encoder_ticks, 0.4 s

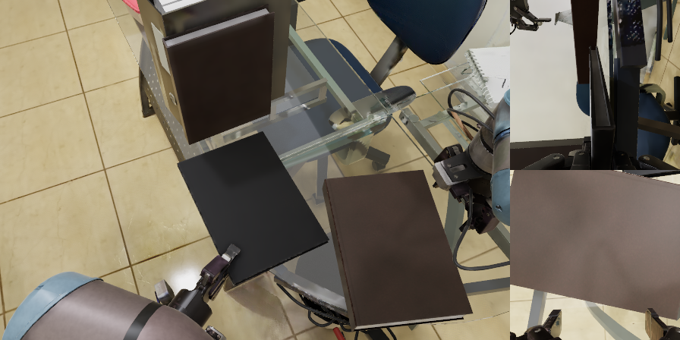R joints 50 -92 122 -121 -89 -305, 412 -476 125, 0 0 -100, 100 -8 0, 87. L joints 47 -22 114 -268 -104 -86, 521 -79 15, 55 -83 -8, 0 9 -100, 18. Camera 204 -3 871, 48 -19 -86, -38 -92 -1
2618,1005,3440,676,1032,-1421,87,2587,1796,3350,-997,862,1072,18

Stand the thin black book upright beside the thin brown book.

2618,1005,3440,676,1032,-1421,87,2586,1774,3370,-1000,871,1010,0
